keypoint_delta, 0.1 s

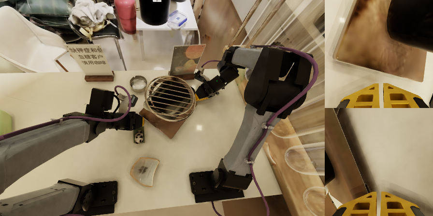R 189 541 299, -63 72 -29, 66 70 28, 0. L -55 522 176, 73 65 22, 68 -69 -24, 0. Camera 563, 5 91 41, 100 -6 0

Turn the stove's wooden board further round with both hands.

R501499499498499501498499500 L500500500
